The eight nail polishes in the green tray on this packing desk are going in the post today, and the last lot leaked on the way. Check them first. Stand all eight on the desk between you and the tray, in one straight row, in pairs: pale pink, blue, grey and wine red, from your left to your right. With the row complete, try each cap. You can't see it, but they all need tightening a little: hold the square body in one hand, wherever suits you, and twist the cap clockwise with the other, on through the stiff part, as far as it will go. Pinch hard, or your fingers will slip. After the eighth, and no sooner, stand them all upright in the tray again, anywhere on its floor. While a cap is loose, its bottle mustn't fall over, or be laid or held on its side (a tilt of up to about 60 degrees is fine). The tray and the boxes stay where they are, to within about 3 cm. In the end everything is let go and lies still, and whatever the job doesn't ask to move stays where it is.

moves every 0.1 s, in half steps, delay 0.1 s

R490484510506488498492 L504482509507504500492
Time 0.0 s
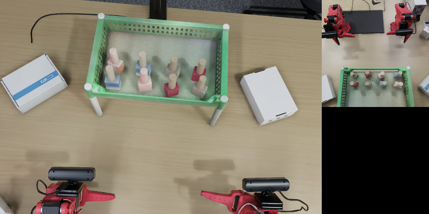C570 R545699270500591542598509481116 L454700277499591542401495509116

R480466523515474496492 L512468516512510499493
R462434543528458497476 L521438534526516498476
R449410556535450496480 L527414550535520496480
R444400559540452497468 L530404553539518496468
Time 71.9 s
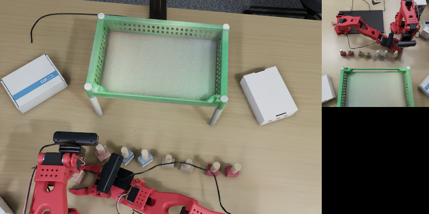C570 R452706281414536537538496592050 L453696283499600503419501441016

hold
hold
hold
R526494505498504501500
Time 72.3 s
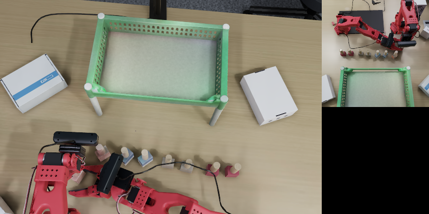C570 R452706281414536537538496592053 L453696283499600503419501442016

R553486510498508501500
R565492504498508497500 L503484508502496499490
R567494502499508496500 L508472514502490499490
R544502509499508496500 L509476536502448499490
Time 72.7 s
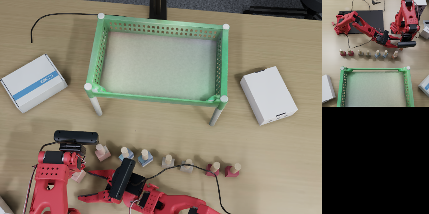C570 R460703277413534536538497593053 L454696284499600501419499441016

R522506519498508497500 L507482560506408501490
R511502522500508500500 L506490565507402500490
R511504522499508498500 L506494565508404501490
R511504522499508498500 L505500544510442500490
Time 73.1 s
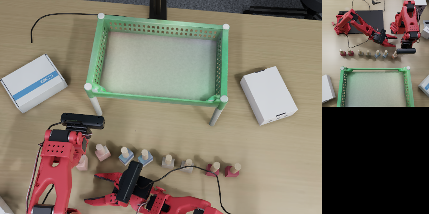C570 R462702276413534536537497593053 L454696293499600496471496404016

R511504522499508498500 L502504523510482500490
R509504516 L502502509506494501490
R507502510 L501498504
R504502505 L501496502
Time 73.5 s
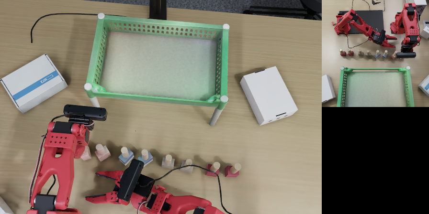C570 R463702277414535538539497592053 L454696297499600501487501401016

L501496502
hold
L501496502
hold
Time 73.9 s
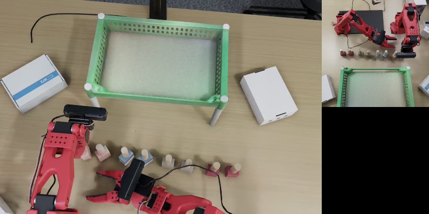C570 R463703278414535538539497592053 L454696297499600502488501401016

hold
hold
R524488495478510494500 L501498502500500500527
R547476490454520489500 L500498503500500500527
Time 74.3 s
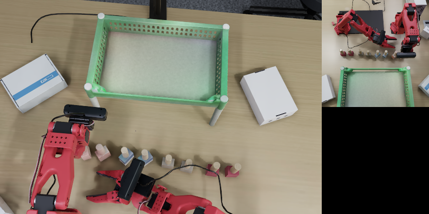C570 R464702277415537538541500591053 L454696297499600501488501401018

R568464484436532485500 L498484494502498499521
R585466476426542478500 L498470484502498499506
R586462481427552480500 L498450484507500500500
R582464486433558480500 L497438490512500499500
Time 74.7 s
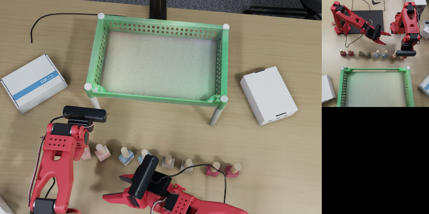C570 R479693274432564534565533568053 L454693295499600500488500401041

R573470498440564483500 L508460484519522498500
R566474508446570485500 L520488473523546500500
R560478517452574486495 L530500460525570504500
R555482524458578487495 L535498454531582504500
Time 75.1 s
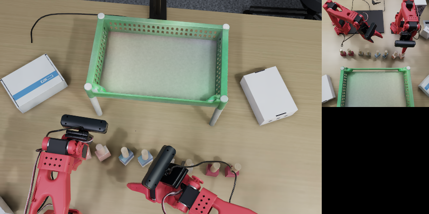C570 R495688274460587527591540508052 L458686290501599514466513407042

R552486529460580487493 L535500454534584505500
R550492530465582486495 L533502458534584505500
R539496536469576486494 L536504465535584504500
R527502540471566484500 L538506471537584502500
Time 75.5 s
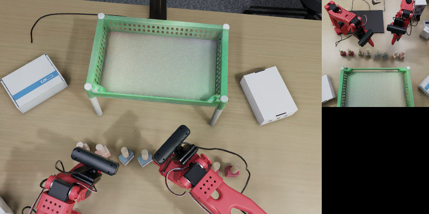C570 R505685282484597517579523443045 L466686280514593534418529452042

R504506532486536491500 L542512476540582500500
R485508526499508498500 L544516479544582499500
R488506511 L549522486546578498505
R496502501 L555524494549574496505
